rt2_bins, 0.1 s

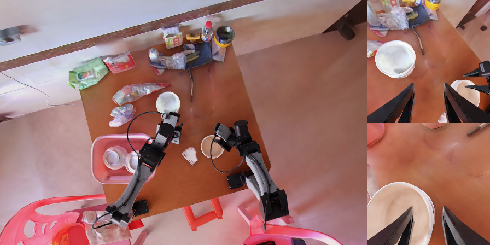R 239 -213 82, 34 56 -76, 70 -69 -20, 43. L 342 -40 239, 44 -50 -75, -55 -81 22, 44. Camera 255 -58 1461, 7 -1 -100, -27 -96 -1

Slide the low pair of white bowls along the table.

0 128 128 128 128 128 128 144 128 128 128 128 128 128 144
